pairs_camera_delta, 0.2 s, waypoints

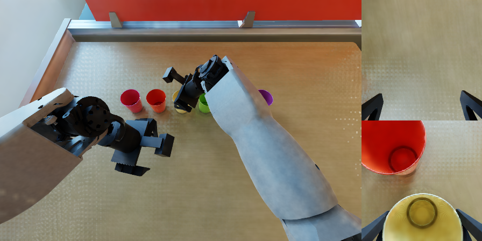R -1 -85 555, -45 17 88, 36 -86 36, 74. L -85 85 400, 34 44 83, -20 90 -39, 89. Base. Camera 549, -1 -39 -92

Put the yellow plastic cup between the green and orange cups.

R: position x=+1 y=+0 z=+0 rotation rx=+0.0 ry=+0.1 rz=+0.0 grip=+16 | L: position x=+0 y=+0 z=+0 rotation rx=-0.1 ry=-0.1 rz=+0.0 grip=+1 | base forward=+0 left=+0 turn_left=+0.0
